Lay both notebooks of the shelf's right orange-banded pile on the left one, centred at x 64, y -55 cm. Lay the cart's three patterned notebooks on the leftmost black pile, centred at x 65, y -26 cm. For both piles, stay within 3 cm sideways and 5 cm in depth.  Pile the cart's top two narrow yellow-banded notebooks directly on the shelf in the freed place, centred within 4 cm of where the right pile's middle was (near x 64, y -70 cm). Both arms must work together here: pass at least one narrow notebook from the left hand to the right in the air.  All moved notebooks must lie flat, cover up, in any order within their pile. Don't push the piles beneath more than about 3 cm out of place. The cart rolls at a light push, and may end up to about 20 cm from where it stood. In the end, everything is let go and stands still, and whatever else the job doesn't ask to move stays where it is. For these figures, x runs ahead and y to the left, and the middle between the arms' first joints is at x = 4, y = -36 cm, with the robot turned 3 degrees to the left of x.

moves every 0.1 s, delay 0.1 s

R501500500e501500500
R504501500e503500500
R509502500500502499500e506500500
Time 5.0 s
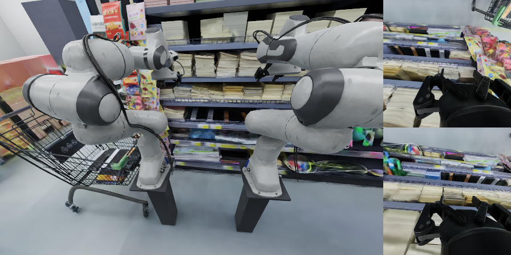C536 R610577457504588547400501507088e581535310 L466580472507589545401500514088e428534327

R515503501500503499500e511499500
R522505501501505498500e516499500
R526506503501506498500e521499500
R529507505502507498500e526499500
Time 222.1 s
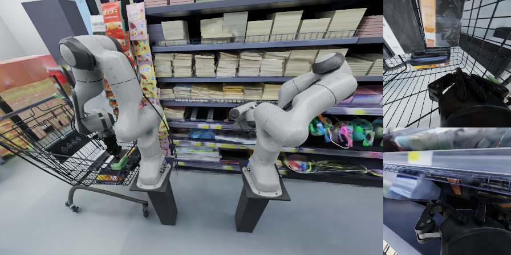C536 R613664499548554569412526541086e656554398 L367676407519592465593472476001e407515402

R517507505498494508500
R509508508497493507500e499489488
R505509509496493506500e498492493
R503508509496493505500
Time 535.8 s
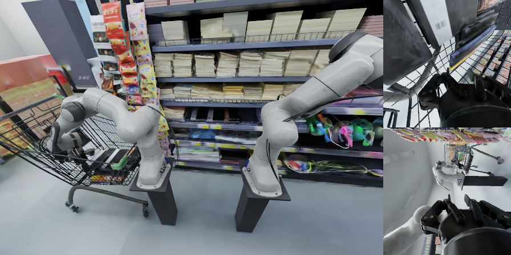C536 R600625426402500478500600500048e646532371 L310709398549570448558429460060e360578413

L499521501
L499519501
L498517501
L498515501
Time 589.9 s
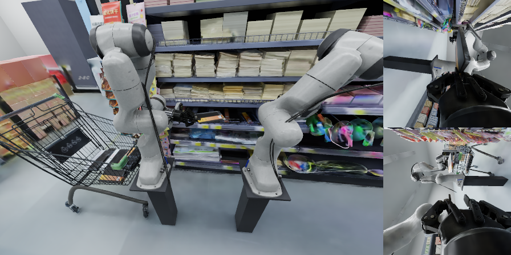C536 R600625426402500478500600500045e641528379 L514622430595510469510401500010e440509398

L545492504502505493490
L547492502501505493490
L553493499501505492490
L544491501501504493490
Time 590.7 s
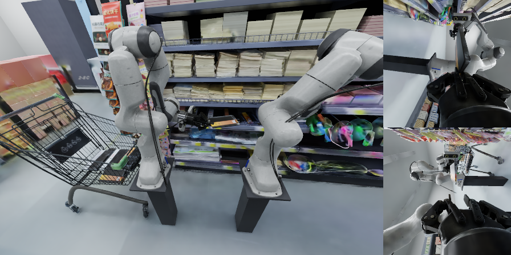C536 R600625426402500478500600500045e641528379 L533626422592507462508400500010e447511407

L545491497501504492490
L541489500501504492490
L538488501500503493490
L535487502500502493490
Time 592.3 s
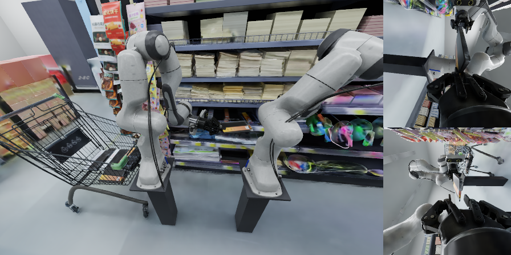C536 R600625426402500478500600500045e641528379 L547630414589505454505400500010e455515416

L516483508500500494490
L511486504499500495490
L505491502499500497490
L501496500
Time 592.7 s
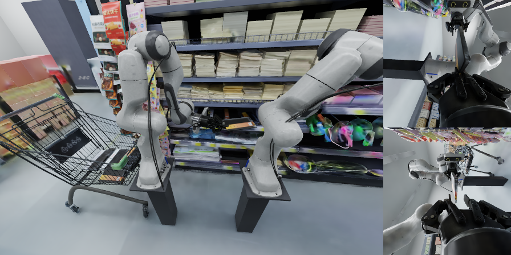C536 R600625426402500478500600500045e641528379 L552626416589501454501400499010e455515416

L499498500
L498499500
L498500500
L498500500
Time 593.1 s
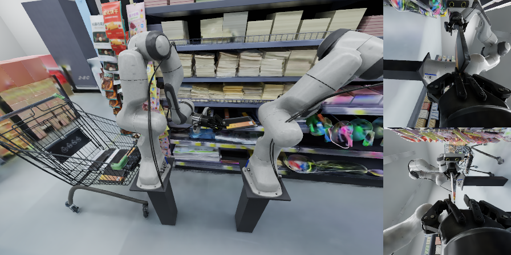C536 R600625426402500478500600500045e641528379 L551626416589500454500400500010e455516416

L498500500
L498500500
L498500500
L498500500
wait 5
R490499498
R480498497
R480498496
R478498495
R479498494
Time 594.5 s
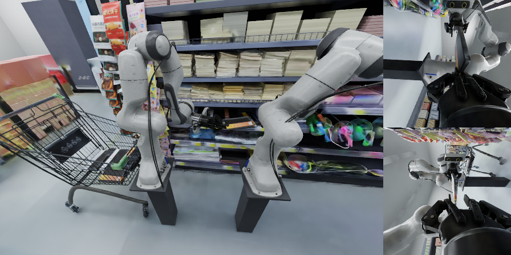C536 R595625426402499479499600500045e640526380 L551626416589500454500400500010e455516416

R480499495
R484499495
R486499496500499499486
R489499497500500499486
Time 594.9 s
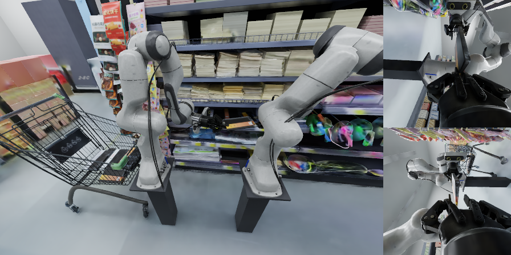C536 R589625425402499479499600499043e637524380 L551626416589500454500400500010e455516416

R489499497500500499488e488492504
R491499498e489493504
R491499498501499499489
R491500498501499499489
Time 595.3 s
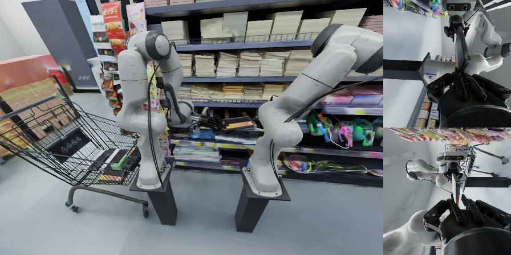C536 R587624424402499480499600499030e635523380 L551625416589500454500400500010e455515416

R492500498501498499491
R494500499500498499480
R496499500500498499480
R498499501500499499482
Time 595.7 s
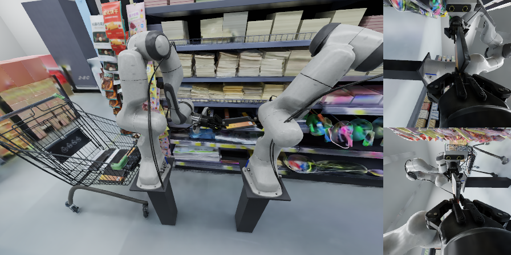C536 R585625423402499479499600500010e633522381 L551625416589500454500400500010e455515416

R498499501500499499490
R498499501500499499490
R498499501500499500490
hold
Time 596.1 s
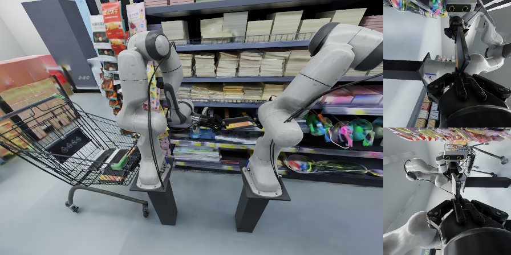C536 R585624424402500479500600499010e633522381 L551625416589500455500400500010e455515416

hold
hold
hold
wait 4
L501500500500500500524
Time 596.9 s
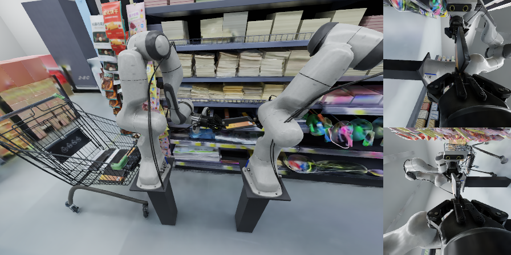C536 R585625424402500479500600500010e632522382 L551625416589500455500400500010e455515416

L501500500500500500524
L501500500500500500524
L501501500500500500515
R503500500 L500501499500500500507
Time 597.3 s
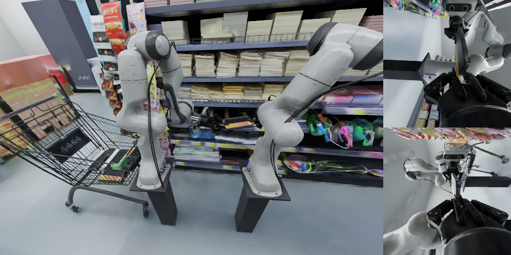C536 R584624424402500478500600499010e632522382 L551625416589500455500400500035e455515416

R503500500
R503500500
R503500500
R503500500
R503500500
R503500500
R502500500
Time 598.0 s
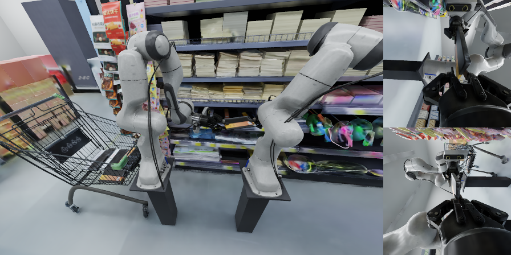C536 R584624424402500479500600499010e632522382 L551625416589500454500400500034e455515416

R513500504501501498490 L487502506499500500492
R524500509501502496490 L473502512499500500492
R534500512502504494490 L460501519500500500518
R539499513501505494490 L451499524499500500524
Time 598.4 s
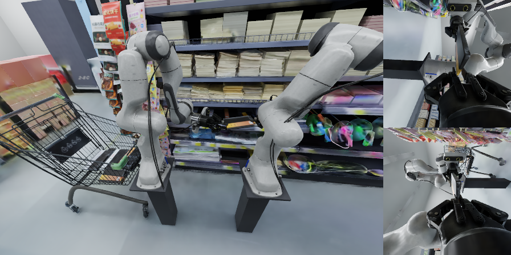C536 R589625426402502482502600501010e633522381 L547626418589501454501400500030e454515417

R530498507500503495490 L460497519499500499521
R530498506499504495490 L461493518500498500512
R532498506498506494490 L461489518500497501500
R538498507498509493490 L457486520501495502500
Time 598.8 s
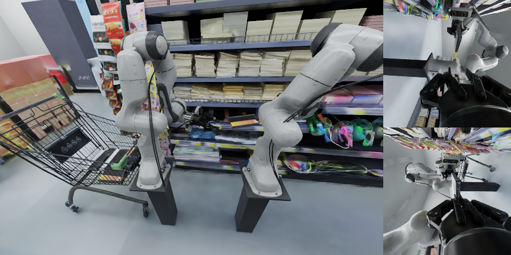C536 R598626430401507490507600503010e634522379 L537626425590501457501400500050e449515417

R531498505497508494490 L463486516501496501500
R529498505497510494490 L462483516501494502500
R526498506496511494490e486491499 L461480515501493503500
R526499508496513494490e484490500 L456478518501492504500
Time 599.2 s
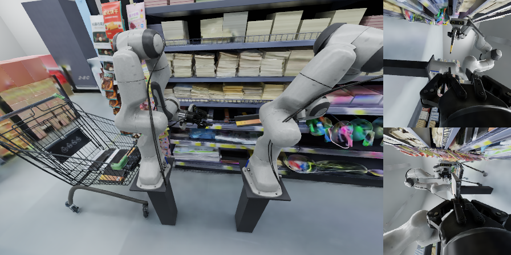C536 R608626431401511501511599503010e634522376 L528624432593503463503400499050e445512412

R520499508496511494490 L462480513502493503500
R519500509496511494490 L460480511502494504500
R518502511496512493490 L457481508502494504500
R519503512496515493490 L452480508501494505500
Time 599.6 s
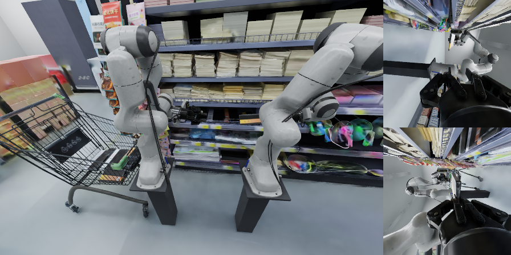C536 R616627433402515515515599500010e632521375 L516619438595509471508400498050e440509401

R515503509496512494490 L460483505501495503500
R513503509496513494490 L458484502501496503500
R511505511496514495490 L456486500501497504500
R510506514495516495490 L450487500501497504500
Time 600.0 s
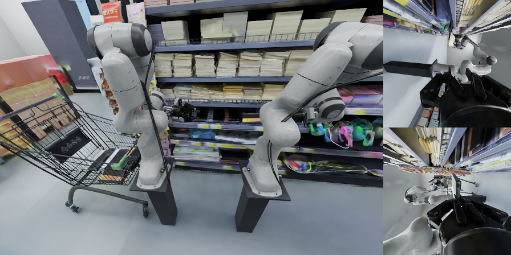C536 R621628436405518527518598498010e631520374 L505616440596513475512401497050e437508392

R506505510495513495490 L459488500501498503500
R505506512495514495490 L458488499501498503500
R504508514495515496490 L456489497501498504500
R504510517495517496490 L451489498501498505500
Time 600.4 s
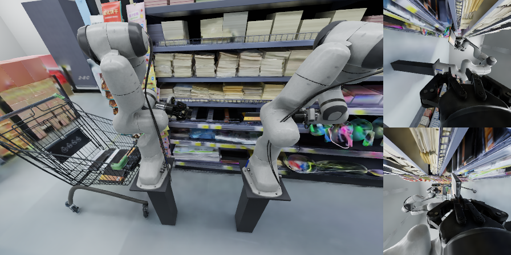C536 R624629440410520539519598495010e629519373 L495614441596516477516401496050e436508386

R501508512495513496490 L460490498500498504500
R503513517494516496490 L462489498500499503500
R505519524494520496490 L462490497500499504500
R507524531494524497490 L458490497501500504500
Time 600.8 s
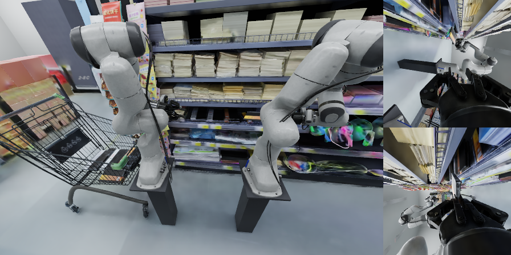C536 R627633446418522553519598490010e628518373 L484613442596520480520402496050e435508381

R506527533495526497490 L454490499501499505500
R502525531496523497490 L450489499501499505500
R499522528496519497490 L447489499501500506500
R497519527496516497490 L445489499501500507500
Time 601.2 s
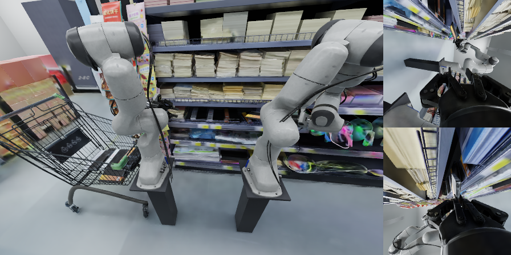C536 R631640456435524572516597482010e628518373 L472611442595526481525403494050e435508378

R496514520497511498490 L458490499500500505500
R491512520498510498490 L457490498500501506500
R488512522498512498490e491497514 L455491496500502508500
R484513525499514499490e491497516 L448491496500503509500
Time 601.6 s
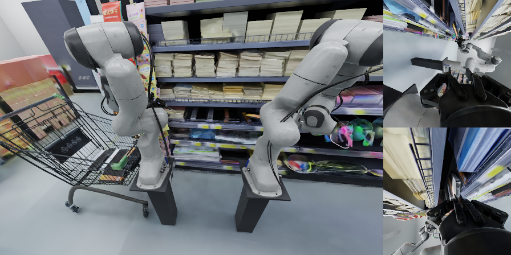C536 R632643463448525582513597479010e627518376 L458610443593533482532406493050e435508376

R484512519498510499490 L457491497500502507500
R480512519498510499490 L455490496501503509500
R481511521498511499490 L453491494501504510500
R478512524499513499490 L447491493501505512500
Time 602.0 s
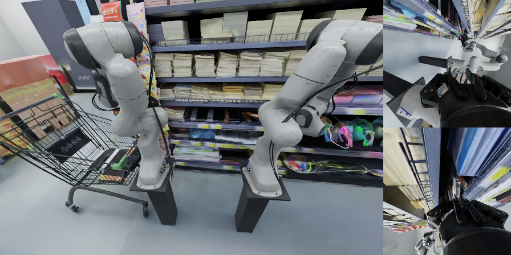C536 R629645470458524588510597478010e627518379 L449609443589541481539409490050e435508376

R478510519498510499490 L455491494501504510500
R478511520498509499490 L454491494501504511500
R481512521497510499490 L452491492501505512500
R481513525497511499490 L446491491502507514500
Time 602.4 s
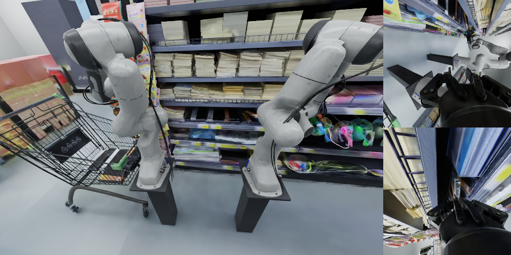C536 R625647476470524593507597477010e627518382 L437607443583551479549414487050e435508375

R482511520497507500490 L455492492502506511500
R483511518497506500490 L454492492502506511500
R487510518497506500490 L451493490503508512500
R489510520497507499490 L445494489504509513500
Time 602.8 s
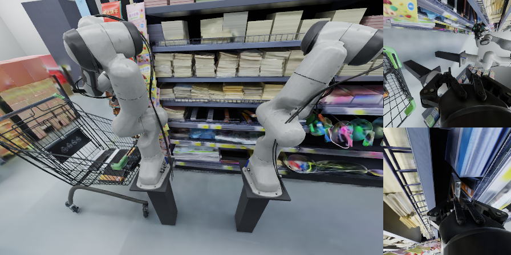C536 R623650483482525595504597475010e628520385 L423606443574563476561423482050e436509375

R488508516498504499490 L454495491504508510500
R488509518497503499490 L452496492505508510506
R490510520497504500490 L449499492505509510506
R490510523496505500490 L443500492506510511500
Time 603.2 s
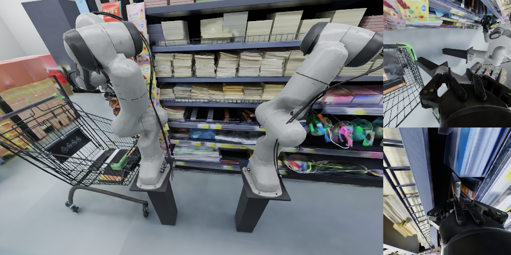C536 R622651487488526596503597474010e630521387 L413604442566570474566429476056e436509374

R489509519497503500490 L452501494505508509500
R489509516496501499490 L450504495506509508500
R491510513495501499490 L447507495508510509500
R492510512494501499490 L440508494509512509500
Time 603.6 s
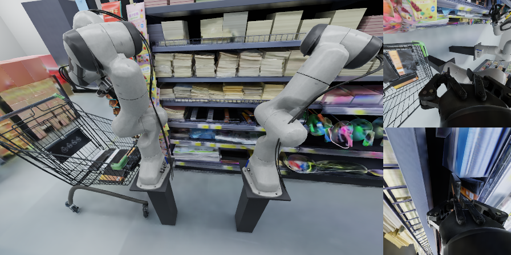C536 R622653491493528596502596472010e631523390 L402604441558578475570437466056e435509374

R491508510495500499490 L451507494507510507500
R490507509494498499490 L450507494508511507500
R490508507493497500490 L447509495510513508500
R491507507494497500490 L448509495510513507500
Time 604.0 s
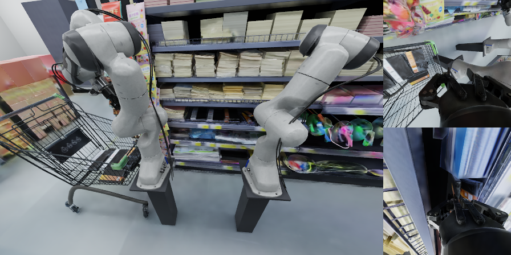C536 R622655492495532595502595468010e631523391 L390605441550584479571446455056e434509375

R491506507493497500514 L445510493511514507505
R490506507492498500507 L442512493512516508505
R490506505492498500507 L448511493510514507500
R489505506491498500500 L447512492510515507500
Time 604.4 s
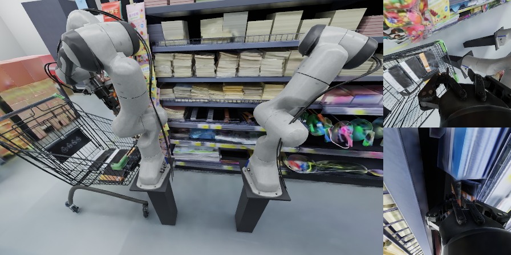C536 R622657493495537593503593463016e631523392 L377607441541590485568459439061e433509375

R490505505491498500500 L445513492511517508500
R491503505491498500500 L449513492510515507500
R491503504492498500507 L447514490510516507500
R491503503493498500507 L444515490510517508500
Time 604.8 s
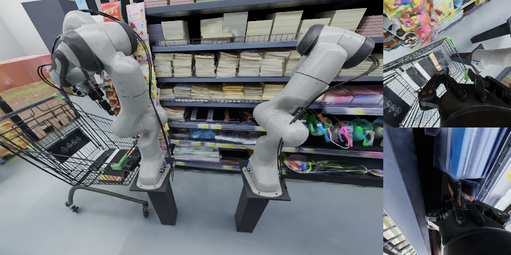C536 R622659494494542590503591458018e630523393 L366610442535593492563470428061e431508376

R491502503494498501506 L449514490507516508500
R491502502494498501500 L448516489506516508505
R492502502494499501500 L446517488505517509505
R492502502494499501500 L444519488505518509500
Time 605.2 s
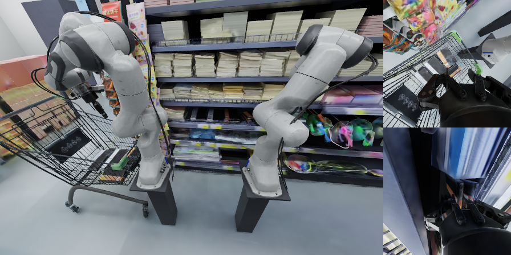C536 R622660494494545589504589455024e630523394 L355613442527596498554483418066e429508378

R492502501494499501506 L443523487503519510500
R492502500494499501506 L443526486501519510500
R492501499495499501500 L446526487500519510500
R492499496496499501500 L447530486499519510500
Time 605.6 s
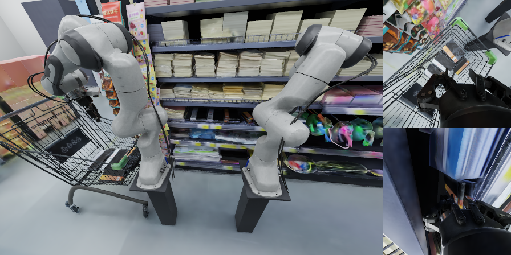C536 R622661494494548588504588452030e629523395 L342619441518598500542492410066e425509383

R492497493497499501500 L447532486498520510500
R493496491497499501500 L449533486497519510500
R493495487497499501500 L450536486497519510500
R494493485497499501500 L451537487497520510500
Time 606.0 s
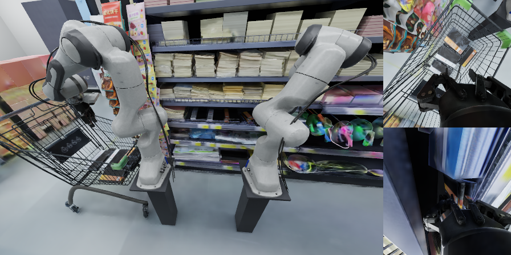C536 R621661494494548587504588452030e629523394 L330627440508600499528497404066e421510391

R495492483 L452539487497519510500
R495489481499498501500 L454541486498519509500
R494488478500496501500 L456543485498518509500
R494486477501495501500 L457544484498518508500
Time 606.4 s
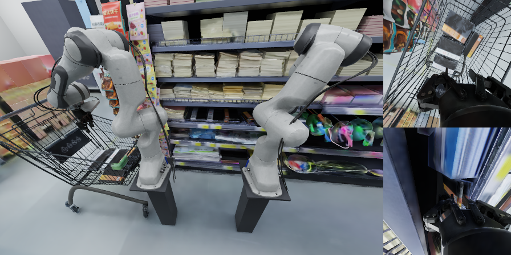C536 R622661490494549587504587451030e626521393 L319637439498600499512499401066e415512400

R493487481502496502500 L466535486498514506500
R493486480502496502500 L469537486499513505500
R492486479502496502500 L469539487501512505500
R492486477502495502500 L467543486502513506500
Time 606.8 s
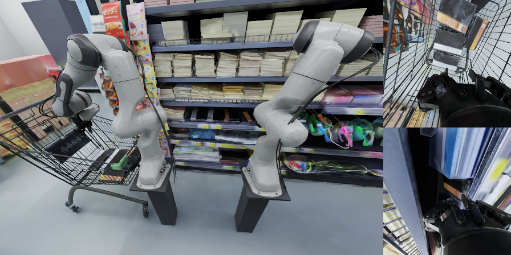C536 R623658485492547588505588453030e623518390 L311649437492600502500502400066e408516408

R492486476503495502505 L468548484502513504505
R492486475503495502505 L469551483503512503505
R492486475502495502500 L470552484504512502500
R492489480501496502500 L471553484506511500500
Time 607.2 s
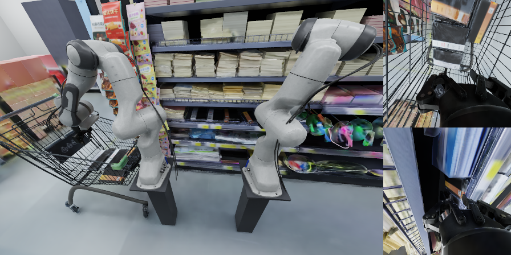C536 R623656480489544589506590457035e619516388 L305661434490599508491507401071e399522412

R492491486500497502500 L473553485507511498500
R491493491500497502500 L475550485507510498500
R491494494499497502500 L479539488505508499500
R491495495499497502500 L483535490505507498500
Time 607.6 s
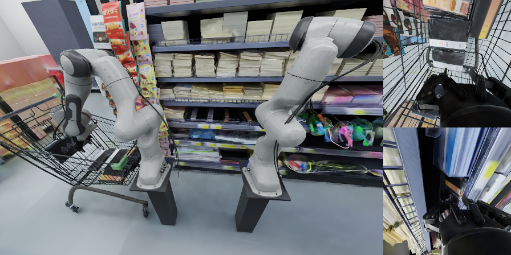C536 R623655478489544589507590457035e616515387 L301672431493599515486514402071e390528413

R491495495 L486531493505506498500
R493496496 L488529494505506498500
R496497496 L490527493504505497500
R498498498 L492524493504505497500
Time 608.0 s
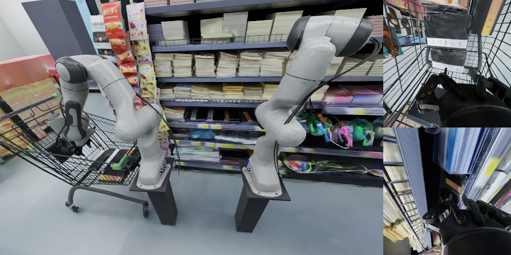C536 R621654477486544589507590456035e613513387 L299679430495598519484518403071e383533411

L494521493504505497500
L495519494504505498500
L495519494504505498500
L496519494504504497500
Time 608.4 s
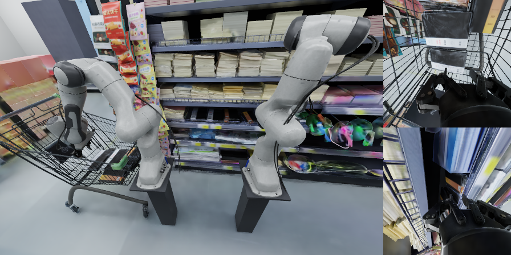C536 R621654477486544589507590456035e611513387 L298682430496597522483521404071e380535410

L496518494503504497500
L496515494503504498500
L497512495502504499500
L498510495502504499500
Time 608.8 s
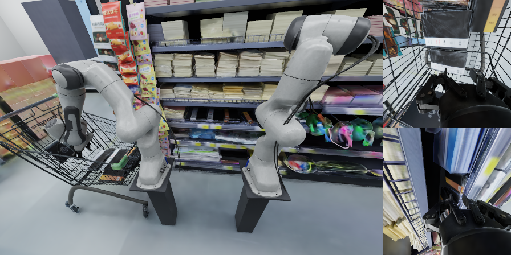C536 R621654477486544589507590456035e612513387 L297684430497597523482522404071e379537410

L499509495502504499500
L499508495502504499500
L499508495501503499500
L499506496
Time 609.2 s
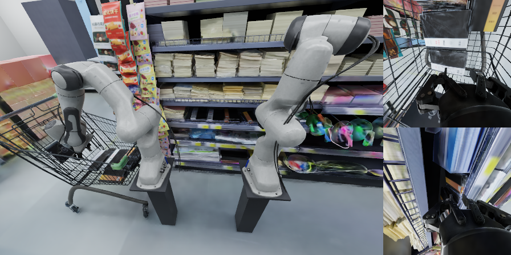C536 R621654477486544589506590456035e612513387 L297686428498597524480524405071e377538409

L499503499
R502500501
R502500501
hold
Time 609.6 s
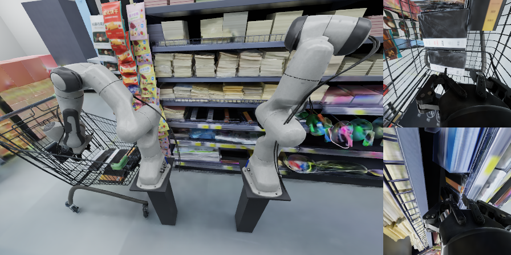C536 R621654477486544589506590456035e612513387 L296687429499597525479524405071e376539409

hold
hold
hold
hold
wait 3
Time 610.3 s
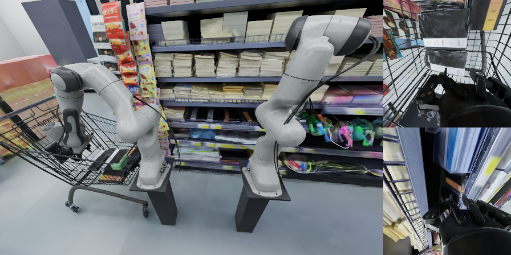C536 R621654477486544589506590457035e613513387 L296687429499597525479524405071e376539409

R506495491502495500500 L500514500500499500509
R512490482503489500500 L498529500500499500509
R516488480503488501500 L497535501500499500507
R518483475503487503500 L494545501500500500507
